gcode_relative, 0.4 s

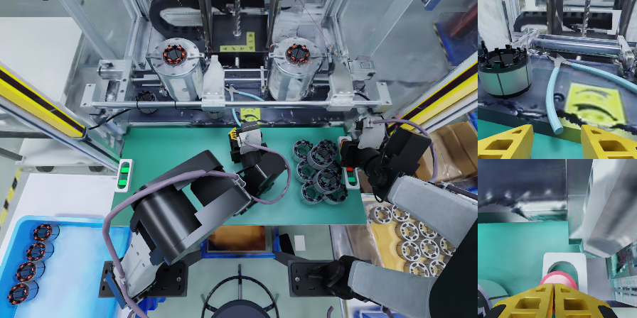R 345 -317 14, 71 4 -70, 0 -100 -6, 0. L 387 -13 25, 96 23 -15, 23 -97 3, 33. Camera 92 0 591, 34 0 -94, 0 -100 0

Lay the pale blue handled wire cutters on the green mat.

T1 G91 G1 X0.8 Y-0.2 Z0.0
T2 G91 G1 X13.2 Y4.5 Z-4.1 A0.2 B0.1 C0.1 S32.5
